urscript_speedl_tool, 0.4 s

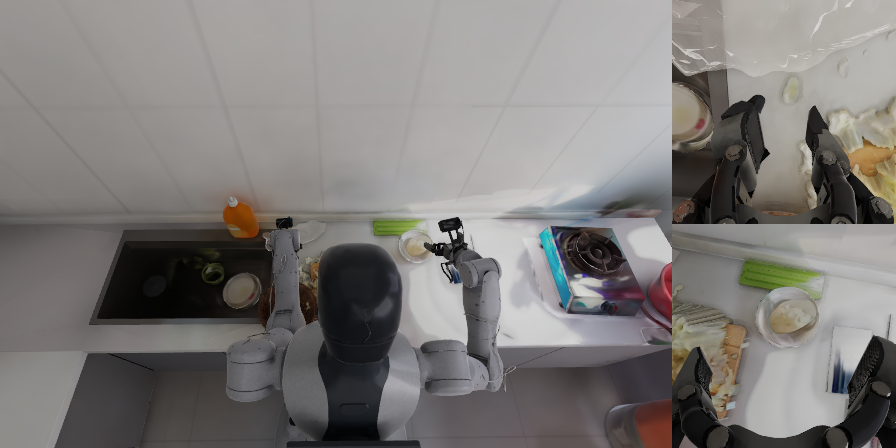R 382 1087 610, -21 59 78, 97 2 25, 121. L -189 1318 694, -4 94 34, 99 0 11, 33. Camera 1379, 0 85 53, 100 0 0

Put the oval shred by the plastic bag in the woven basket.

speedl(in_tool([0.000, 0.000, 0.000, 0.00, 0.00, 0.00]), a=5) # right
rq_move(0) # right
speedl(in_tool([-0.007, 0.010, 0.059, -0.03, -0.01, 0.07]), a=5) # left
rq_move(187) # left
